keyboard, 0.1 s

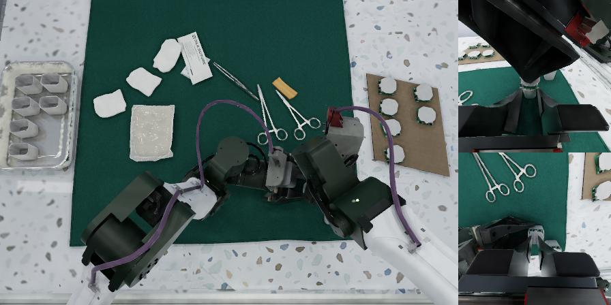R 162 770 130, 8 87 49, 99 0 -16, 13. L 148 817 128, 98 8 -16, -16 -2 -99, 32. Camera 843, -2 97 24, 100 2 0

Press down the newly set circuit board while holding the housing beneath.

R> d11 r12 s2 q1 x1 L> a3 r8 w2 i1 z31
